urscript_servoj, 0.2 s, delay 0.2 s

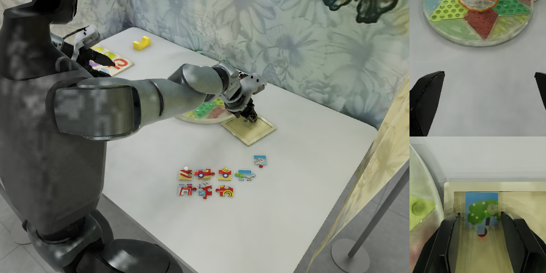R joints -86 -10 35 83 71 35 -20, 432 -120 14, 54 -11 -83, -22 -98 -2, 35. L joints -3 39 34 -51 -17 75 -57, 234 187 127, 65 -48 -58, -59 -81 1, 81. Camera -156 -451 579, 55 46 -70, 64 -77 0
servoj([-1.4964, -0.1784, 0.6168, 1.4536, 1.2328, 0.6105, -0.3516]) # right
rq_move(146) # right
servoj([-0.0482, 0.6861, 0.5937, -0.8941, -0.2979, 1.3096, -0.9903]) # left
rq_move(2) # left

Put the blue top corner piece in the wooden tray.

servoj([-1.4012, -0.2772, 0.5578, 1.1502, 1.2955, 0.7153, -0.5555]) # right
rq_move(0) # left
